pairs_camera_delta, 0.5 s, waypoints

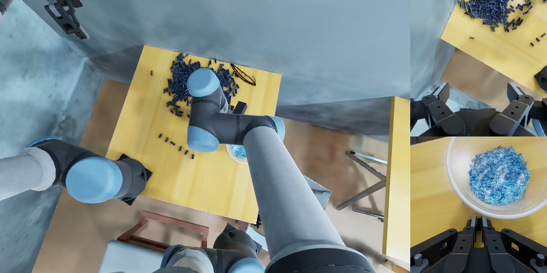R 84 -30 712, 32 35 88, -46 87 -18, 7. L -293 -274 446, -1 19 98, 28 94 -18, 85. Camera 719, -1 -20 -98

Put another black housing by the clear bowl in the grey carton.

R: position x=+3 y=-8 z=-77 rotation rx=+0.1 ry=-0.1 rz=+0.0 grip=-6 | L: position x=+0 y=+0 z=+0 rotation rx=+0.1 ry=+0.0 rz=+0.0
